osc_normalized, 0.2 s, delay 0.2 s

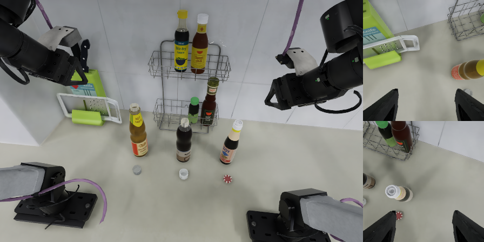R 206 -247 293, 56 20 -80, 35 -94 1, 54. L 210 272 305, 58 -18 -79, -29 -96 0, 56. Camera -170 -30 548, 72 4 -69, 9 -100 4

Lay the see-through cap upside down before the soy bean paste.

[-0.002, 0.001, -0.002, 0.004, -0.004, 0.005, -0.21, 0.000, 0.000, 0.000, 0.000, 0.000, 0.000, -0.25]
